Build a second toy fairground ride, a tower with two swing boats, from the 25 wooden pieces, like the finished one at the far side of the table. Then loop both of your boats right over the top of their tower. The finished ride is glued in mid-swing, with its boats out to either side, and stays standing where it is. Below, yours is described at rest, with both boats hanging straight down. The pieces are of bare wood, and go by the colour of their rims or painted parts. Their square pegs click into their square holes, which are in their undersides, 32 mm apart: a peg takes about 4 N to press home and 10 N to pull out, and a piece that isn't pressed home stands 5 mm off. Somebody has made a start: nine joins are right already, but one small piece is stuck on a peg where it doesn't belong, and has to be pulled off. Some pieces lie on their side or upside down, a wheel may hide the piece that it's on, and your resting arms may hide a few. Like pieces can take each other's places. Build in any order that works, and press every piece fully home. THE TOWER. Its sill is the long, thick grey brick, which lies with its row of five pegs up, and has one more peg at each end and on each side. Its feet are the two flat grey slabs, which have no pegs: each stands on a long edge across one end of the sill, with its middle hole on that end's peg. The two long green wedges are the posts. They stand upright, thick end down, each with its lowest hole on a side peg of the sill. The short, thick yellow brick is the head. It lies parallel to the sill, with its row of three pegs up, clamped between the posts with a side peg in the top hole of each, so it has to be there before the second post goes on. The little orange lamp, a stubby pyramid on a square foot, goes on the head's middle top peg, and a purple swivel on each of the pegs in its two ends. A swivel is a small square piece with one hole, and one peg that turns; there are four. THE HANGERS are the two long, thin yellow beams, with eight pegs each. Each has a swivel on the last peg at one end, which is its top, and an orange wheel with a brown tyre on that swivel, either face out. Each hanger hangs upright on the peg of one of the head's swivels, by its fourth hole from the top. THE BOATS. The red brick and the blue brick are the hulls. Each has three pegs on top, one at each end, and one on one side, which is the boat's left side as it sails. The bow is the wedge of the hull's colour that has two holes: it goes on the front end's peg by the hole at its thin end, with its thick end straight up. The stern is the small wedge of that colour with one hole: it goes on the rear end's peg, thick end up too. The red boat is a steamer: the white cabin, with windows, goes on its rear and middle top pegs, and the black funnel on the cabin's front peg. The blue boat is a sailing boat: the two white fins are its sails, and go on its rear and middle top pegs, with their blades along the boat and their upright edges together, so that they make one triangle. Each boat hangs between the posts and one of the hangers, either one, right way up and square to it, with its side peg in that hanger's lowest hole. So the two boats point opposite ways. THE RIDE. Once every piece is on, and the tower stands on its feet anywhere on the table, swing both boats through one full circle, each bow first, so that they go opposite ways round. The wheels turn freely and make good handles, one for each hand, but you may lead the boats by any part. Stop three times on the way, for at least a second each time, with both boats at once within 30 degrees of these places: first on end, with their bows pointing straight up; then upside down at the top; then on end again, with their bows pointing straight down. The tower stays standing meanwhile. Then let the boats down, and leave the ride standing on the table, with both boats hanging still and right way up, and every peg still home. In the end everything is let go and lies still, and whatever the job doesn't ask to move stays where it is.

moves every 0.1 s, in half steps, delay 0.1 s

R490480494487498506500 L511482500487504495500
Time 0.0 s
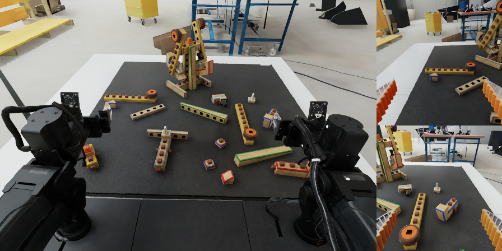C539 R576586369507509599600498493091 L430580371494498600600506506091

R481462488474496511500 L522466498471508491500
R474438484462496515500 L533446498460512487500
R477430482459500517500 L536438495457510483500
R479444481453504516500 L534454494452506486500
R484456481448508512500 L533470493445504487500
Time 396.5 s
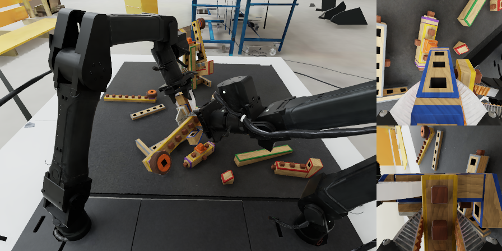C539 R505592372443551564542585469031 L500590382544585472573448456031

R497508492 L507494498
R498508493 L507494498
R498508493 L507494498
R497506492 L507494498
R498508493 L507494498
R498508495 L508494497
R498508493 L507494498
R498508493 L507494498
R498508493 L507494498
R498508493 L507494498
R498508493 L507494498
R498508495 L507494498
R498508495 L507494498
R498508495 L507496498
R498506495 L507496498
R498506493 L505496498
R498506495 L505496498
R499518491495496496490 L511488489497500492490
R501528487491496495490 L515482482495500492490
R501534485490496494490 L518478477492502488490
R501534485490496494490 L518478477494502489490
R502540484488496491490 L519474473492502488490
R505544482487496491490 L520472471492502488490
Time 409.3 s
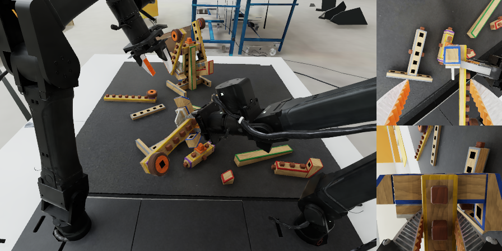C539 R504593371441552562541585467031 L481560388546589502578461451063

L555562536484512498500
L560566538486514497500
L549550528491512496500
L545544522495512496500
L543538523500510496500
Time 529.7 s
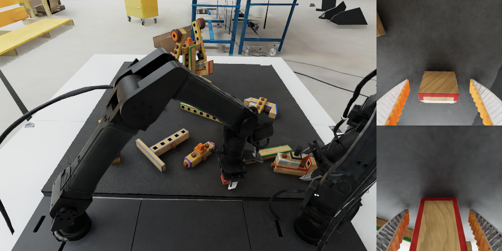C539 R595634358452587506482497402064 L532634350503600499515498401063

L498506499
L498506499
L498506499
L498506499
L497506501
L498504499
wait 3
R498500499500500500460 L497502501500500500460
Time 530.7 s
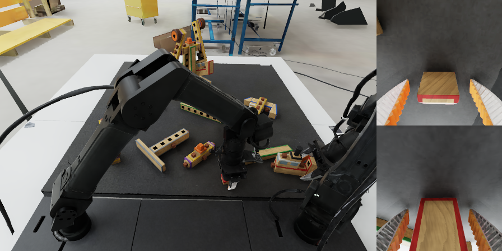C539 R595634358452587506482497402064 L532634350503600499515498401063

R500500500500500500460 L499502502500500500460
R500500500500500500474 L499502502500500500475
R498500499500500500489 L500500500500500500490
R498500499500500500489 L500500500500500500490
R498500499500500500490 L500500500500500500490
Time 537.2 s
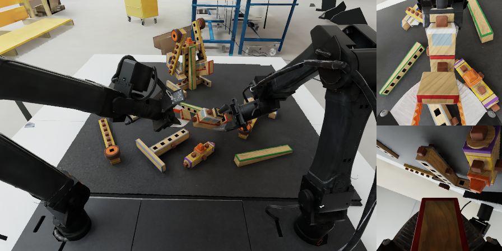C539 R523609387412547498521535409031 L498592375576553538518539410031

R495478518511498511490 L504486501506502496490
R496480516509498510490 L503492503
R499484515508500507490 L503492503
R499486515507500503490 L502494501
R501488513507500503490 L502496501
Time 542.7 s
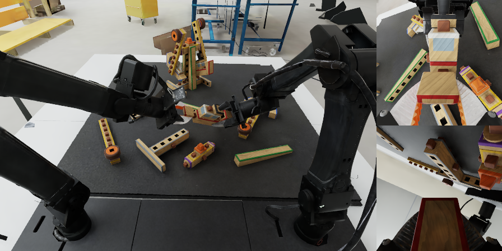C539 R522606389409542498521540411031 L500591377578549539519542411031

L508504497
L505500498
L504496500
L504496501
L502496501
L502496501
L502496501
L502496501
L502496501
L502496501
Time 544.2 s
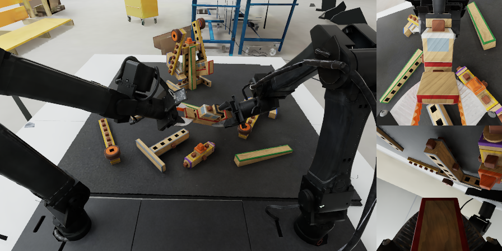C539 R522606389409542498521540411031 L501592377579549537518540410031

L501496503
hold
hold
hold
hold
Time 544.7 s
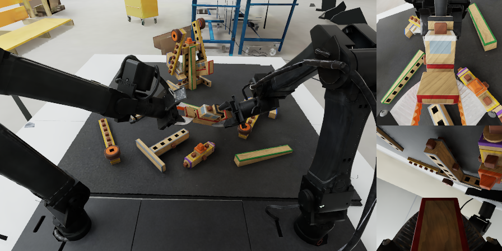C539 R522606389409542498521540411031 L501591377579549538518540410031

R499498497 L501506498
R497496497499500502490 L503508499
R497494497499498504490 L504512500497500501490
R496492494 L504512500
R495492496 L502508501
R497490497 L500506500
R497490497 L500506500
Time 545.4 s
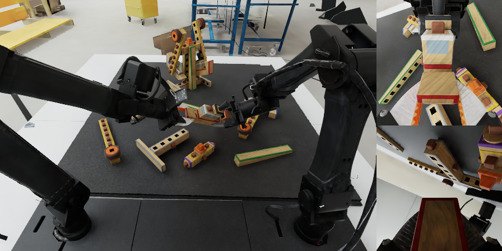C539 R522607389410543498520540411031 L501592377579549537518539410031

R497490497 L500506500
R495490496 L500506500
R497490497 L500506500
R495490496 L500506500
R495490496 L501506498
R495490496 L501506498
R495490496 L499506497
R493490495 L499506497
R493490495 L499506497
R493490495 L499506497
R493490495 L499506497
R493490495 L499506497
R493490495 L499506497
R493490495 L499506497
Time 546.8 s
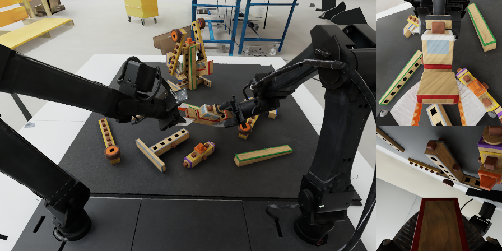C539 R522607389410543499520540411031 L502592377579549537518539410031

R493490495 L499506497
R493490495 L499506497
R493490495 L499506497
R493490495 L499506497
R490488492500496506490 L501496503503502499490
R488484491501496509490 L502488505505502498490
R487482491501494509490 L503480508508502497490
R487482491501494509490 L505480508508502497490
R485480488500494511490 L505476508510502495490
R483478487500494511490 L508470512511502494490
R483478487500494511490 L508468512513502494490
R491482490499496508490 L504464517514500492490
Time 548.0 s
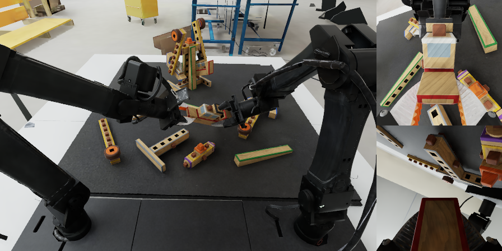C539 R521606388409541497521540411031 L502592377579548537518541410031

R489482489499496508490 L506462517514500492490
R489480489499496508490 L506462517514500492490
R489482489499496508490 L506462517514500492490
R489482489499496508490 L506462517514500492490
R489482489499496508490 L506462517514500492490
R489482489499496508490 L506462517514500492490
R489482489499496508490 L506462517514500492490
R489482489501496509490 L506462517514500492490
R489482489499496508490 L506462517514500492490
R485472488499494513490 L502474516512498496490
R484466485499492515490 L501484515509498499490
R482460485498492516490 L499492513507498503490
R482460485498492516490 L499492513507498503490
R482458480497492518490 L498500512505498504490
R480454479497490520490 L496506509502496505490
R478450479496490522490 L495512509502496507490
R477446476496490522490 L493518508498496510490
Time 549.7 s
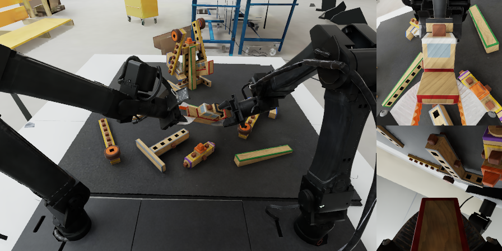C539 R521605389409541498521541411031 L502591378579547538518542411031

R475442475495488524490 L492524505498496512490
R476442474495488524490 L492524505496496511490
R477442476497488525490 L490524505496496511490
R478444474495488524490 L490524503496496511490
R478444474495488524490 L490524503496496511490
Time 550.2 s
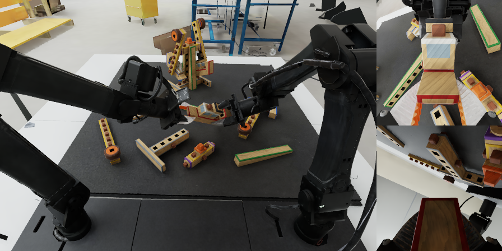C539 R521605389409541498521541411031 L503591378579547539518543411031

R476444474495488524490 L490524503496498511490
R476444474494490526490 L490524503494498510490
R477446472494490526490 L490526503494498510490
R477446472494488526490 L490524503494498510490
R477446472494490526490 L490526503494498510490
R478450474496490522490 L495510507494500504490
R478452474497490520490 L501500509494504498490
R478454474497490520490 L504490512496504494490
R478456474497490518490 L506482513497506492490
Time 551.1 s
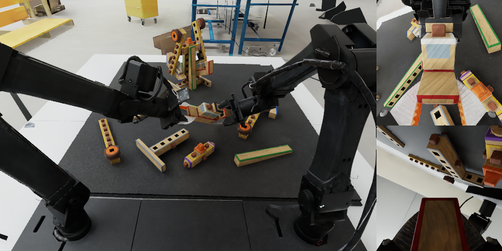C539 R521605389409541498521541411031 L503591378579547539518543411031

R478456474497490518490 L508476514498506489490
R478456474497490518490 L508472512498506489490
R478462474498490516490 L506472511508502490490
R479468477499490513490 L507470509516498491490
R479468477499490513490 L507470509519498490490
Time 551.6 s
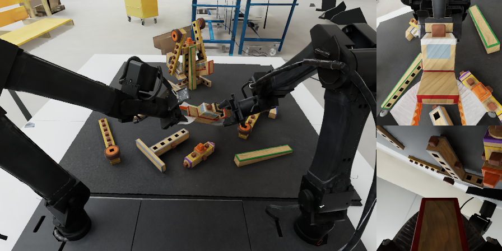C539 R521605389409542498521540411031 L503592379580547538517541411031

R479468477499490513490 L507470509514490497490
R479468477499490515490 L506470511508482501490
R478466474497492514490 L508468512503488508490
R478466474496492516490 L508468514499498513490
R478466474495492513490 L508470514495510507490
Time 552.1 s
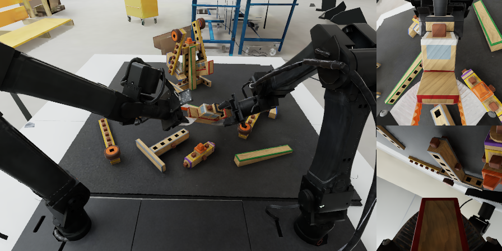C539 R521605390409542498521542412031 L503592378577549542520544412031

R478468474497490514490 L506472511496518500490
R478472474498490510490 L505478508501510492490
R478474474498490510490 L503478508509502488490
R478474474500490511490 L503480508511498489490
R478474474500490511490 L503480508511498489490
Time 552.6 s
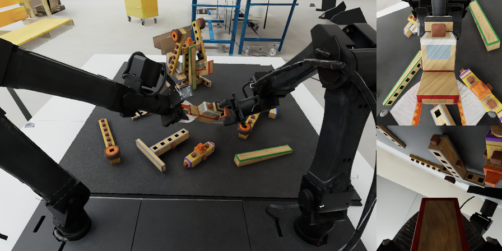C539 R521605390409541498520541411031 L504591379577551538516541410031

R478474474500490511490 L503478508507500492490
R478472474500490511490 L503478508507500492490
R476472474500490511490 L503478508507500494490
R478472474500490511490 L503478508507500494490
R478472474500490511490 L503478508507500494490
R478472474500490511490 L503478508507500494490
R486482482500494504490 L500482506506498496490
R492490488502496501490 L495486507503498497490
R497494492503498499490 L493488506
R497494492 L493488506
R501500496504500495490 L492490505503496499490
R504502500503502493490 L490492505
R507506503504504491490 L488494504502494501490
R510510506504504489490 L485496505
R513514509505506487490 L483498504499494502490
R517516513506508485490 L481500504499494502490
R517518511506508485490 L481500504499494502490
R515518510504508484490 L481500504499494502490
R515518510504508484490 L481500504499494502490
R515518510504508484490 L481500504499494502490
R515518510504508484490 L481500504499494502490
R515516510503508486490 L484498502
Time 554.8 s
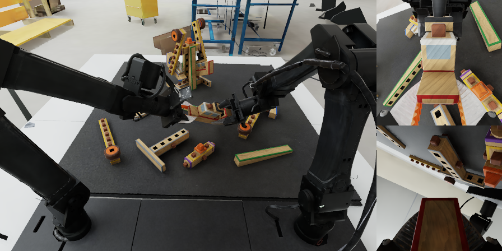C539 R521605390409541498520541411031 L503591379577550539517542411031

R517516511505508487490 L487498501
R518516509503506486490 L490498503
R517518506503506486490 L491500501
R517518506503506486490 L491500501
R517518506503506486490 L491500501
R517518506503506486490 L491500501
R517518506503506486490 L491500501
R517518506502506488490 L491500501
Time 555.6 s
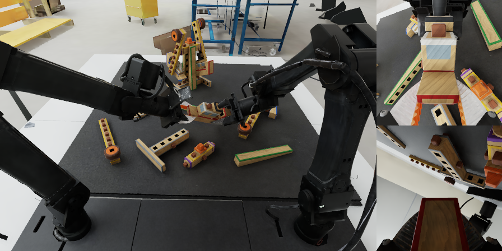C539 R521605390409542498521542412031 L503591379577550539518542411031

R515518506502506490490 L491500501
R515518506500506489490 L491502501
R515520506500506489490 L493502502
R515520506500506489490 L493502502
R515520506502506490490 L493504502
R507510503500502496533 L493502502
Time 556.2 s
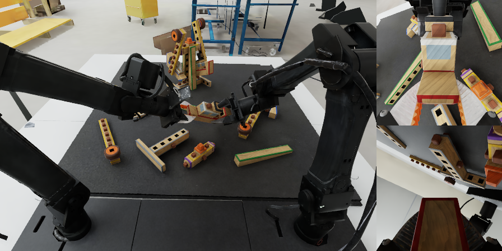C539 R521604389409542499521542412031 L503591379577550539518542411031

R500500500500500500533 L493502502
R498496499499498502522 L497500503
R494496498 L505488504
R518486498 L509482505506502496490
R539478500 L510480506507502494490
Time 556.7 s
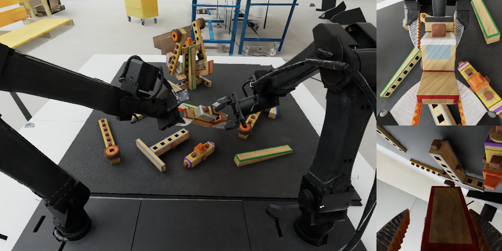C539 R522605390410544500521542412063 L500594378575554539518540410031

R547474501505498504500 L510480506507502494490
R538476495509494505500 L510478506507502494490
R520482486510492508500 L483486504504506491490
R507482488513490509500 L455494500501510485490
R504480491513492509500 L446496494499512485490
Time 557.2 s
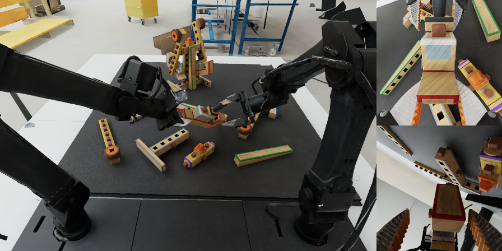C539 R530604392411546504521548415063 L497595379574554540520538410031

R503480493515492510500 L466486487492516476490
R505482493517492511500 L492474482487518467490
R505484491519492512500 L502466479478516464490
R505486491519492512500 L504464478472512461490
R504486491521492512500 L507458475469512463490
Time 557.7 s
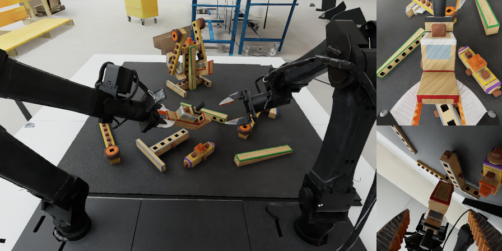C539 R532602393411546507523557421063 L486597379578551536527525407031

R502486494523492513500 L508456473468510462490
R502486494525492514500 L506454474465510463490
R501484496527490513500 L506452474464510465490
R501484496527490513500 L507452477464510467490
R501484496527490513500 L508446479466508466490
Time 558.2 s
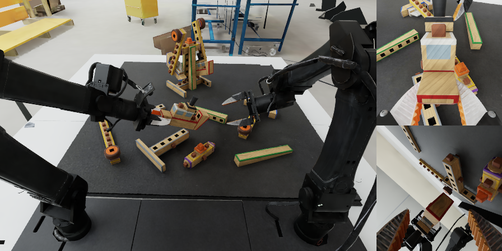C539 R534602393411544510525567430063 L483594376585545529533498406031

R502486494527492513500 L509438487466508466490
R502484494527492513500 L508432490468508466490
R501484496530492511500 L509430493468508466490
R501482498530490511500 L509432493468508466490
R501484496530490511500 L508434495464508467490
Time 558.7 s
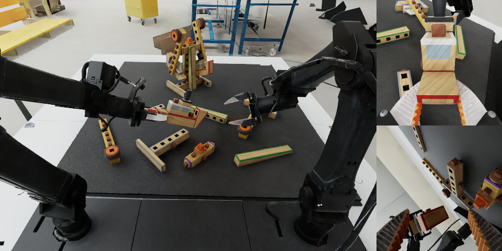C539 R536602394411542515527577442063 L481590374590538523535471411031

R503484497530490511500 L507432498461506468490
R502484494528492511500 L509432504459506467490
R502484494531492510500 L509436505455506468490
R502482494531490510500 L509442510449506470490
R501482496531490510500 L509444514447506471490
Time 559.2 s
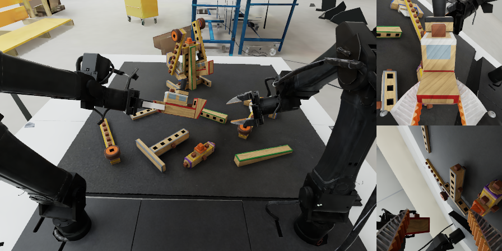C539 R538601394411541519529585455063 L480583375593531519534445423031

R501484496531490510500 L512446518447506471490
R500484494531490510500 L514450520446506473490
R503484493533490508500 L515452523445504475490
R504482495535490509500 L514452529445504477490
R504482495536490507500 L516456530448504478490
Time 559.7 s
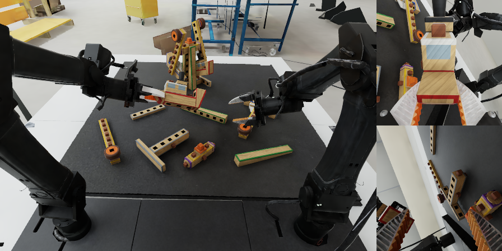C539 R539601394411538523531590470063 L480578380595527515531421447031

R502482494534490507500 L517462528454504480490
R500482494531490508500 L517468524460506482490
R498484493524490509500 L515472512472508485490
R498484493522492509500 L517472511478508485490
R497486490522492509500 L518474509480508486490
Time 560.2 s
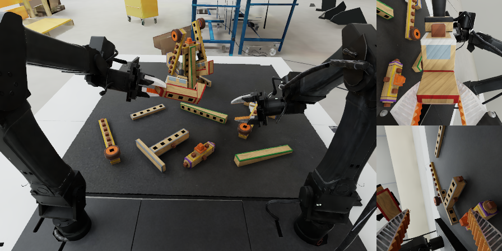C539 R541600395411536527533593485063 L481575386596527513529409470031

R497486490522490509500 L518474515480508486490
R498484493525490507500 L519472518480510486490
R500484494525490507500 L519474518480510486490
R498484493521492508500 L520476510484510485490
R495486492513492509500 L518476505491510486490
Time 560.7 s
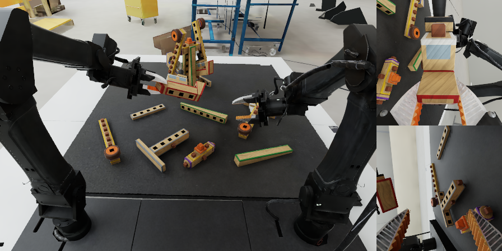C539 R542599395411534530535594495063 L481575389595527512529406482031

R493486491509492510500 L515476499495512485490
R493486491507492509500 L515476499499512487490
R493488491507492509500 L517476500501512485490
R493488491506492511500 L517476500501512485490
R493488491505494510500 L517476500503512486490
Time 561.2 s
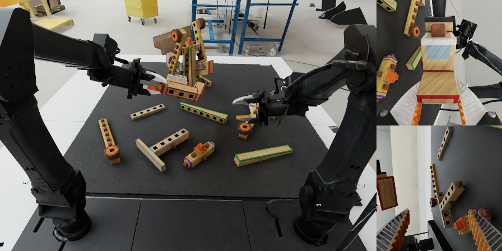C539 R542599395411534530535594498063 L481575389595527512529405487031

R493488491505494510500 L517476500503514486490
R493488491505494510500 L517476500505514487490
R494488489503494510500 L517476500505514487490
R494488489503494510500 L517476500505514487490
R494488489503494510500 L516476502505514487490
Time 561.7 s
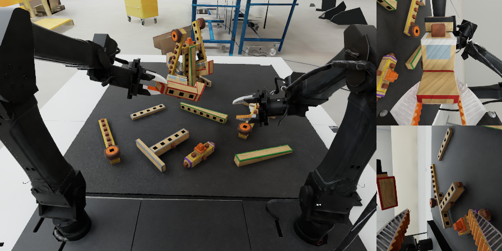C539 R542599395411534530535594500063 L481575389595528512529405488031

R494490489502494511500 L516476502506514485490
R494490489500494511500 L516476502508514486490
R494490489502494511500 L517476500508514486490
R494490489500494511500 L517476500508514486490
R494490489500494511500 L516476502507514488490
R494490489500494511500 L516476502507514488490
R494490489500494511500 L516476502508514486490
R494490489500494511500 L516476502508514486490
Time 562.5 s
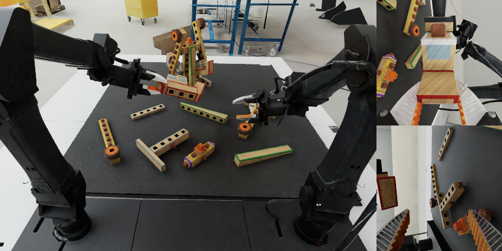C539 R542599395411533530535594500063 L481575389595527512529405488031

R493492491501494509500 L517478500508514486490
R495496492502496507500 L516478502507514488490
R498498495 L516478502507512488490
L516478502508514486490
L516478502508514486490
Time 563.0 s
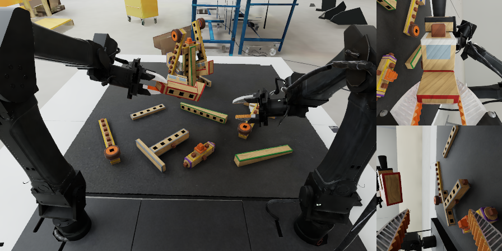C539 R541598394409530529531595501063 L481574389595527512529405488031

L516478502507514488490
L516478502507512488490
R504498500516498498500 L522476515491510486490
R511498500533496493500 L529476530475508486490
R513496499546496492500 L535478543463506486490
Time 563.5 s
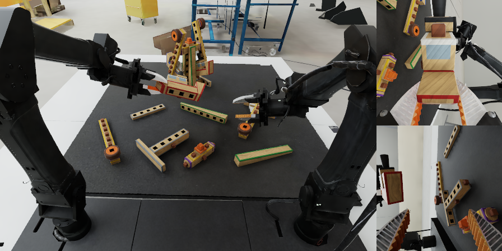C539 R542598393409529529531595503063 L481574390595527512529405491031

R515490501556494489500 L539480543454506486490
R512486502558494488500 L542486535449506487490
R511484504561492485500 L544488532447504488490
R509484504561492485500 L543492527447504488490
R509484504561494485500 L544494525447502488490
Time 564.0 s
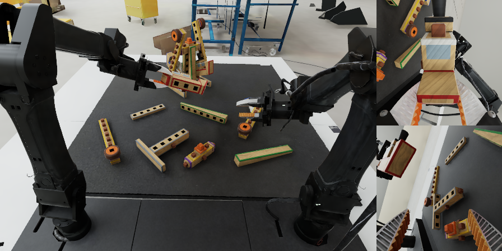C539 R544597393409525534536588532063 L485574400596528509526405518031

R507486503562494483500 L560496512449502487490
R507486503562494483500 L575498501451502483490
R506484507563494481500 L565494497468506483490
R506484507563494481500 L545496500483506487490
R506484507561494481500 L524494505496506488490
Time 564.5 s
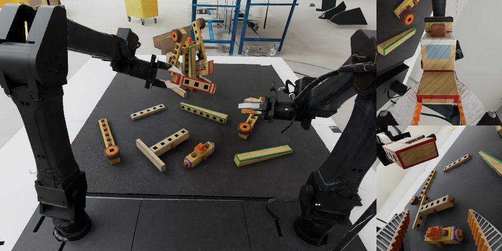C539 R546595392410520539541568560063 L493575401596527504522414546031

R506482507561494481500 L519496505500508489490
R503482508561494481500 L519498501504510491490
R500484506560494478500 L517498500504510491490
R499484508560494478500 L517496500505510491490
R496482509560494478500 L517498500505510491490
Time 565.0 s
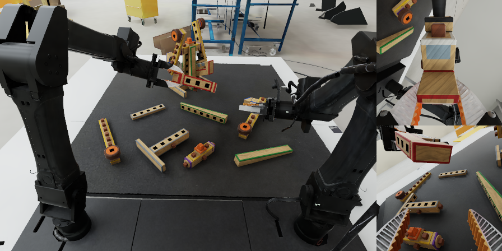C539 R546593392411516542544539580063 L493574402596527505521415549031

R496484511560494478500 L517498500505510491490
R494484510558494477500 L517498500505510491490
R491484512558494477500 L517498500505510491490
R489484513558496477500 L517498500505510491490
R484484513558496477500 L517498500505510491490
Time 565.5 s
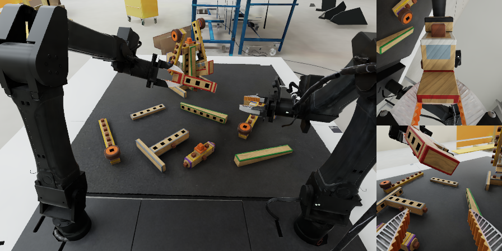C539 R546590394411512543544505590063 L493574402596527505521415549031

R482484514556496477500 L517498500505510491490
R482484519556496477500 L516496498503510493490
R483486521556498477500 L512490496505508493490
R482486523554500476500 L508486497505506493490
R484486526554502478500 L507486498505506493490
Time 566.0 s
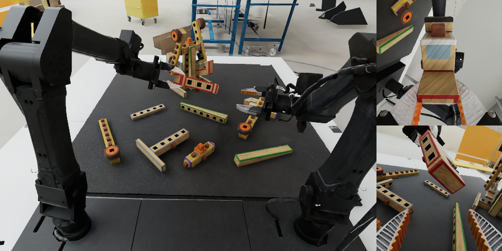C539 R543587394409508541537470588063 L494576402597525503520415549031

R483488528551504479500 L507488498504506495490
R485488528548506480500 L505488498504504495490
R485490528546506481500 L507490498504504495490
R487492529544508480500 L505490498503504497490
R485494528543508482500 L506490496501504496490
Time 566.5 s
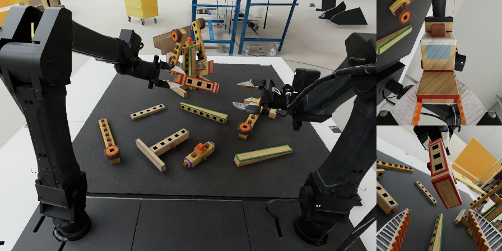C539 R540584394408505539529441575063 L495575402597524503520414547031

R485492528543510482500 L506490496
R482490523544512485500 L506492496
R480490518544512485500 L506492496
R472496517533514491500 L506492496
R469498518523516496500 L506490496
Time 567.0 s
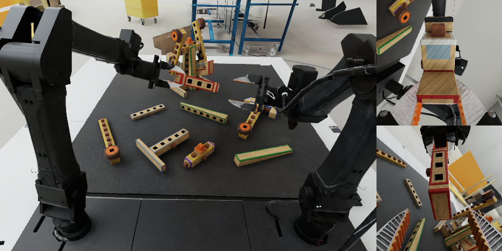C539 R536581394408501538522420556063 L495575402597524503520414547031

R471500521513516499500 L506490496
R477504526506518500500 L505492498
R483508528502518501500 L505492498
R485512527497518501500 L505492498
R486514525495518502500 L505492498
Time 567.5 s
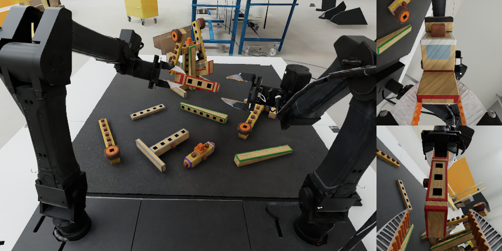C539 R530579394408498538521413545063 L495575402597524503520414547031

R486514525495518502500 L505492498
R486514525494518504500 L503492497
R493514525492516503500 L503492499
R499516525490516503500 L502494501
R501516524490516503500 L502494501
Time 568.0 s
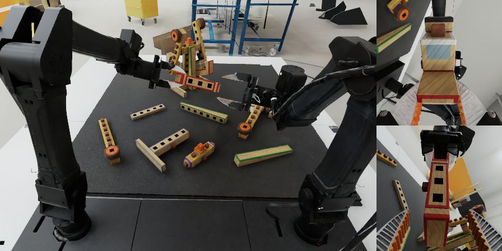C539 R527578394408497540522412543063 L495575401597523502520414547031

R502516522490514503500 L502494501
R502516522490514503500 L502494501
R500516522490514503500 L501496503
R500516522488514504500 L501496503
R500516522488514504500 L501496503
R501518520488512504500 L501496503
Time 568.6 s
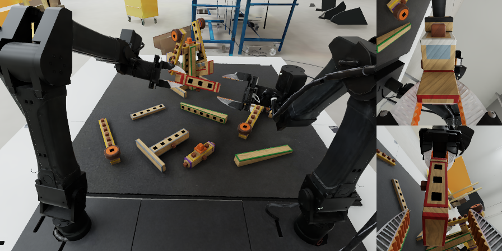C539 R527578394409497541522412542063 L495575401597523502519414547031

R501518520489512502500 L501496503
R501518520489512502500 L501496503
R501518520489512502500 L501496503
R501518520489512502500 L501496503
R501518520489512502500 L499496502
R501518520489512502500
R502516518490512503500
